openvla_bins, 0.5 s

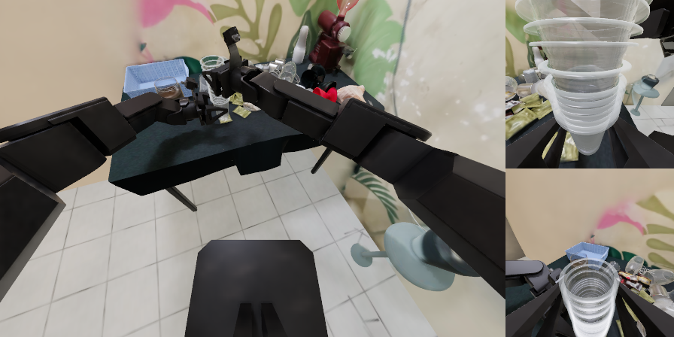R -112 -287 441, -77 -51 37, 64 -65 41, 66. L -109 -227 546, 95 -23 22, 31 82 -48, 53. Base. Camera 454, 1 -51 -86

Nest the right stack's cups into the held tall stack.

127 128 128 129 128 128 241 128 128 128 128 128 128 119 128 128 128
